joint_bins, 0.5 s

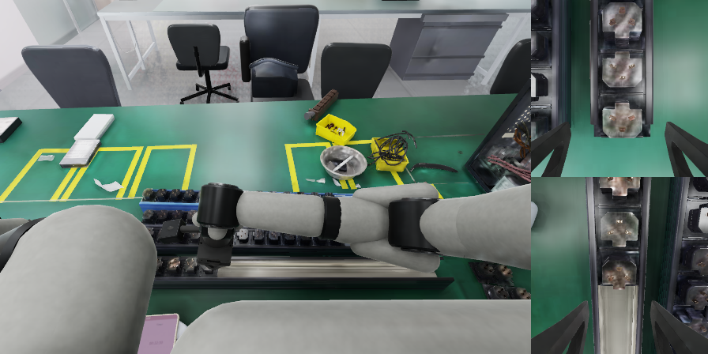R joints -33 -3 -77 -95 -3 81 -36, 349 174 117, 1 19 -98, 100 1 1, 49. L joints 7 73 4 -70 4 -41 -80, 353 496 93, 0 -44 -90, -100 0 0, 75. Torso joints 698. Base. Camera 62 60 670, 70 0 -72, 0 -100 0

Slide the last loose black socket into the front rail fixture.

117 137 130 114 150 134 135 142 127 140 123 127 140 127 124 215 128 128 128 128
